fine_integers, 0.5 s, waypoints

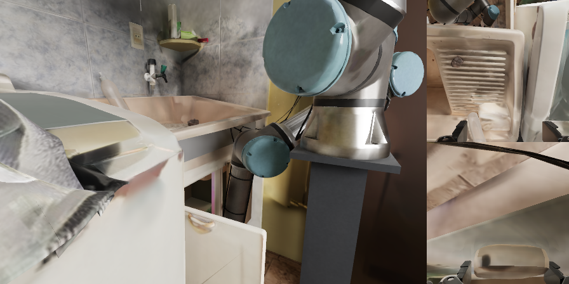R 500 92 18, 70 -48 -52, 56 83 0, 84. L 374 270 964, 45 0 -89, -1 100 0, 88. Camera -3 688 660, 53 -82 -20, -84 -54 0
49954,9180,1849,6297,20494,-3537,8397,37406,26980,96376,-158,26720,29,8756

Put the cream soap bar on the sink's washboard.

49927,8984,1627,6434,20517,-3587,4413,37408,26984,96379,-159,26719,31,8760
